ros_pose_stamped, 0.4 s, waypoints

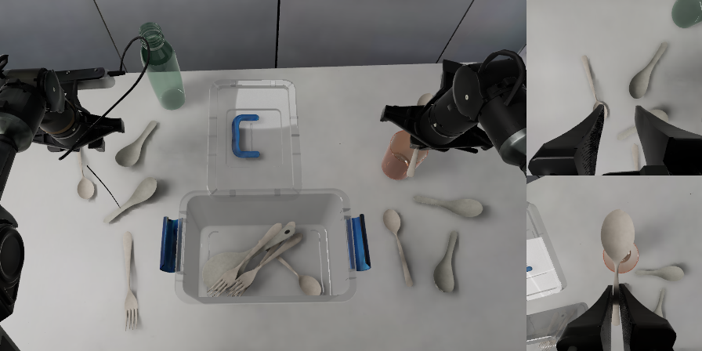R 380 -264 185, 20 1 -98, -32 -95 -7, 7. L 437 312 113, 15 2 -99, 11 -99 -1, 36. Camera 45 10 834, 40 -2 -92, -5 -100 0
right_pose: {position: {x: 0.3804, y: -0.2637, z: 0.1853}, orientation: {x: -0.981, y: 0.163, z: -0.100, w: 0.020}}
right_gripper: {position: 0.0066}
left_pose: {position: {x: 0.4369, y: 0.3117, z: 0.1135}, orientation: {x: -0.995, y: -0.055, z: -0.078, w: 0.007}}
left_gripper: {position: 0.0359}

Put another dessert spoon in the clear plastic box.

right_pose: {position: {x: 0.3777, y: -0.2640, z: 0.1982}, orientation: {x: -0.980, y: 0.169, z: -0.107, w: 0.022}}
right_gripper: {position: 0.0000}
left_pose: {position: {x: 0.4535, y: 0.3459, z: 0.0984}, orientation: {x: -0.992, y: -0.112, z: -0.059, w: 0.008}}
left_gripper: {position: 0.0362}
